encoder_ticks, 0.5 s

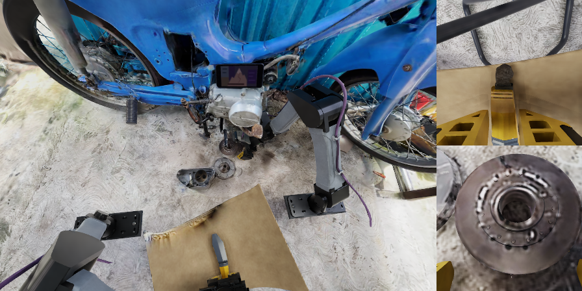R joints 19 139 55 11 -39 -63, 312 -145 18, 2 67 -74, 100 -4 -1, 92. L joints -119 118 106 -78 -13 55, -158 -2 283, 20 -11 -97, -9 99 -13, 19. Camera -31 29 810, 41 -9 -91, -10 -99 5
2260,3634,2675,2178,1606,1335,92,697,3389,3250,1158,1899,2674,19

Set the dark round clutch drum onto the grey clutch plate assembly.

2264,3641,2677,2192,1590,1347,93,700,3395,3250,1165,1908,2663,0
